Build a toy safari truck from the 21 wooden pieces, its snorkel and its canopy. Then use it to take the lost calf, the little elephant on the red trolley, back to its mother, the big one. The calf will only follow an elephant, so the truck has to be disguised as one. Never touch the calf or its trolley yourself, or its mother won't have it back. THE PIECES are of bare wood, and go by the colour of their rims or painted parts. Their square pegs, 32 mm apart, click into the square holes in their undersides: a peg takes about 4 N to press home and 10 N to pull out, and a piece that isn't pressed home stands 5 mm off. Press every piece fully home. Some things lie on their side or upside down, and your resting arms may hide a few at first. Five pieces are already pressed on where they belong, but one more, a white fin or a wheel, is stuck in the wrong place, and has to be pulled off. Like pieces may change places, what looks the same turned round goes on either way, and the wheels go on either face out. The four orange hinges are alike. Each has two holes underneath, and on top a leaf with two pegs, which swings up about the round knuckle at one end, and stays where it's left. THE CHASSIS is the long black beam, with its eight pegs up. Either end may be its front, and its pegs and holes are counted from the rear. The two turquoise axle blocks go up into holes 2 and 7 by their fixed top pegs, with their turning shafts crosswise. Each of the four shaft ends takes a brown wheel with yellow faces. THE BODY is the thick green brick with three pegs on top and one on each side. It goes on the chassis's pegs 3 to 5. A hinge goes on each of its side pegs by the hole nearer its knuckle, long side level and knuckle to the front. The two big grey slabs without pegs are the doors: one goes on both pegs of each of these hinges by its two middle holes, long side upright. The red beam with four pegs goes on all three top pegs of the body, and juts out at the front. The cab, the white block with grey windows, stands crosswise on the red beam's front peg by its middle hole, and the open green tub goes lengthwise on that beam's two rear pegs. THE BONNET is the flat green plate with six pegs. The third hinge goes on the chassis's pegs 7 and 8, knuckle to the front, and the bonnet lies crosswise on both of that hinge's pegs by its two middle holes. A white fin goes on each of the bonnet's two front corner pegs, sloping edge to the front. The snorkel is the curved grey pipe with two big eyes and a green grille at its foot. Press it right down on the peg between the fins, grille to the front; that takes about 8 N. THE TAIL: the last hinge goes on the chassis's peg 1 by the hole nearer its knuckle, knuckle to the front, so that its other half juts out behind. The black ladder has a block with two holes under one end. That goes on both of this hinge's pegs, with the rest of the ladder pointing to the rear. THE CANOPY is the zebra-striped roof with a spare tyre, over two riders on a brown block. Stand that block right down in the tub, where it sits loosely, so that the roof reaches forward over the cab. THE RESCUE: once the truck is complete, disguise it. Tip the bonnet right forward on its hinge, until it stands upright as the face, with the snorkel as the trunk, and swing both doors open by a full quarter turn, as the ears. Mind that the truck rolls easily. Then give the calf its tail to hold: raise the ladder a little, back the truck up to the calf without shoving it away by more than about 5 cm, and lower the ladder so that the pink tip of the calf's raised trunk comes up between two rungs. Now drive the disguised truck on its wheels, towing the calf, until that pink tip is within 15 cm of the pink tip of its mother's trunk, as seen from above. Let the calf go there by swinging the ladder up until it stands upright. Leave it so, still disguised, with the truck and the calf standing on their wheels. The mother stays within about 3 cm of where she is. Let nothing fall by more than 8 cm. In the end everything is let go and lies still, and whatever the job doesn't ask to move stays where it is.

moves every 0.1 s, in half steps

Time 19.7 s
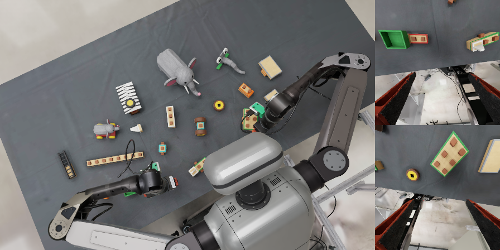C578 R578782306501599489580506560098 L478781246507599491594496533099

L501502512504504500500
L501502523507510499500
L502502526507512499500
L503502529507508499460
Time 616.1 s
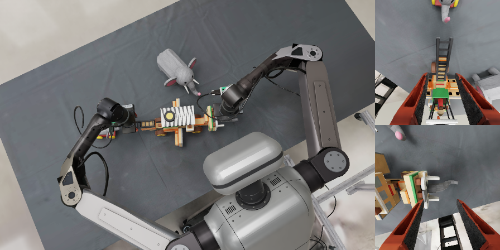C578 R539782320500600502600500509062 L450782312517598503489499599048

R495492504 L505516482488502505500
R498494504 L503516481489504503500
L503514481489504503500
L501514480489502503500
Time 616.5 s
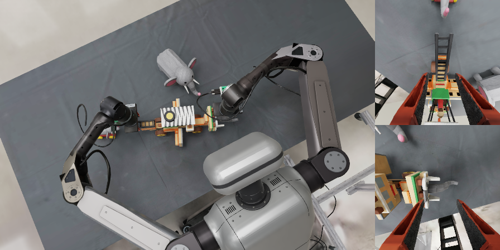C578 R539781321500600502600500509062 L452783312517598502490499600048

L497514480491502504500
L495516479491500504500
L493516478491500504500
L496516478491500504500
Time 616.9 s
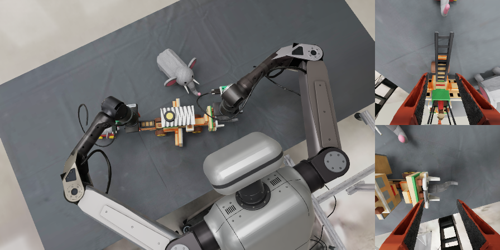C578 R539781321500600503600500509062 L452785312517599502490500600048

L495516479491502504500
L495516479491502504500
L497514480491500504500
L495514479491500504500
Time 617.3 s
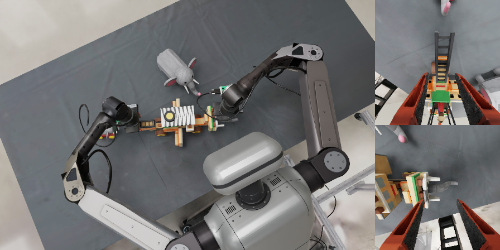C578 R539781321499600503600500509062 L453786312517599502491500600048

L495514479491500504500
L495516479492502502500
L495516479492502502500
L495514479491500504500
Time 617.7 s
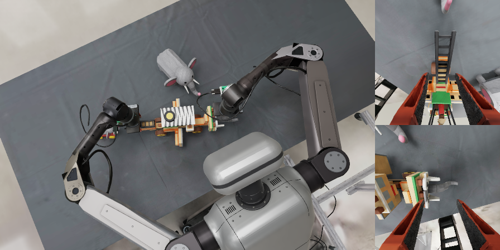C578 R539781321499600503600500509062 L453787312517599502491500600048

L493514480491500504500
L494512481491500504500
L493512478491500504500
L493510478492500502500
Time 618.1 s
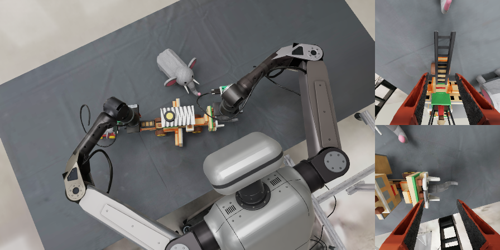C578 R539781321499600503600500509062 L453787312517599502491500600048

L493510478492500502500
L495510479491500504500
L495510479491500504500
L493510478491500504500
L493510478491502504500
L493510478492502502500
L493510478492500502500
L493510478489500503500
L493508478491500504500
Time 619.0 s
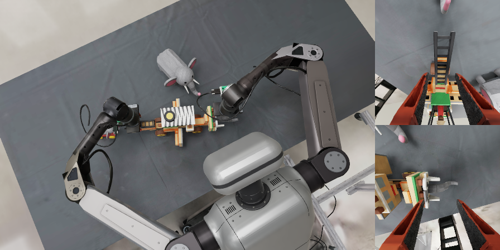C578 R539781321499600503600500509062 L453787313517599502491500600048

L493508478491500504500
L494508477491500504500
L493508478491500504500
L496516478491500500500
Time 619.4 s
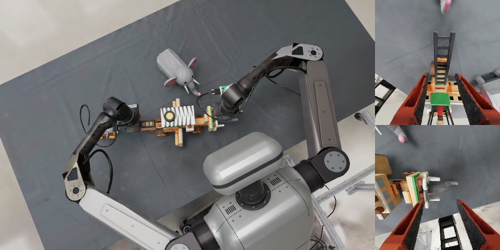C578 R539781321499600503600500509062 L453787313517599502490500599048

L499522477490500497500
L501526478491500495500
L500524479492500498500
L498522478492500498500
